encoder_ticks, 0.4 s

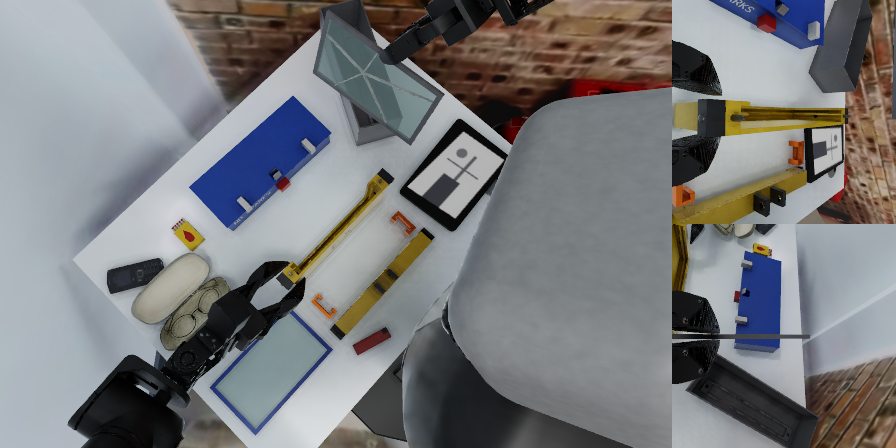R joints 43 -89 -52 -136 -149 37 -49, 376 -212 303, 44 33 -84, 10 -94 -31, 5. L joints 79 125 18 -106 49 -30 -13, 280 113 76, 0 -83 -56, -100 0 0, 36. Camera 183 100 854, 13 -14 -98, -72 -69 0
2543,1038,1454,501,348,2471,1489,5,2952,3467,2258,844,2604,1703,1900,36

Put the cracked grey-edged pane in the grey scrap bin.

2574,1079,1487,525,391,2384,1492,0,2952,3467,2258,844,2604,1703,1900,36
